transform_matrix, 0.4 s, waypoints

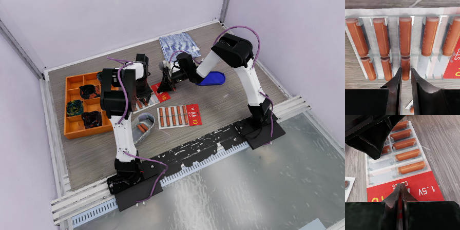R 363 39 21, 13 96 -25, 98 -17 -13, 0. L 334 130 18, 23 1 -97, 5 -100 0, 13. Camera -265 248 873, 47 -21 -86, -42 -91 0
right matrix: 0.162 0.978 0.129 0.363 0.232 -0.165 0.959 0.039 0.959 -0.126 -0.253 0.021; gripper: 0.000
left matrix: 0.973 0.049 0.227 0.334 0.047 -0.999 0.012 0.130 0.227 0.000 -0.974 0.018; gripper: 0.013

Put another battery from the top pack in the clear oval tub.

right matrix: 0.252 0.960 0.120 0.351 0.285 -0.193 0.939 0.030 0.925 -0.203 -0.322 -0.006
left matrix: 0.927 0.099 0.362 0.315 0.125 -0.991 -0.048 0.140 0.354 0.089 -0.931 0.085; gripper: 0.000
